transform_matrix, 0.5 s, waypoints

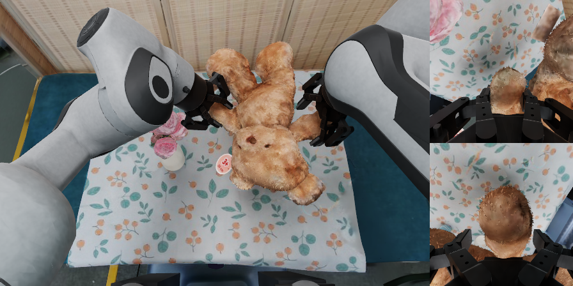R 409 -210 352, -4 26 -97, -98 -19 -1, 85. L 446 -18 341, 4 -54 -84, 71 -57 41, 37. Camera 142 -10 880, 40 1 -92, -1 -100 -2
right matrix: 0.186 -0.982 -0.040 0.409 -0.947 -0.191 0.258 -0.210 -0.261 -0.010 -0.965 0.352; gripper: 0.085
left matrix: 0.699 0.714 0.041 0.446 0.616 -0.571 -0.543 -0.018 -0.364 0.405 -0.838 0.341; gripper: 0.037

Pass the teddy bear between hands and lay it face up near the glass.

right matrix: 0.183 -0.982 -0.049 0.407 -0.948 -0.189 0.256 -0.214 -0.260 0.000 -0.965 0.350
left matrix: 0.699 0.713 0.054 0.449 0.620 -0.567 -0.542 -0.012 -0.356 0.413 -0.838 0.343; gripper: 0.000
